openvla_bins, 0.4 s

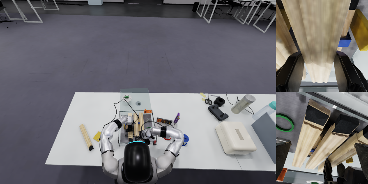R 29 327 930, -16 37 92, -90 32 -28, 79. L -67 263 1041, -3 35 93, -100 4 -5, 34. Camera 1027, 2 -65 -76

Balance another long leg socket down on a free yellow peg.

128 128 128 128 128 128 240 128 131 131 128 128 128 0
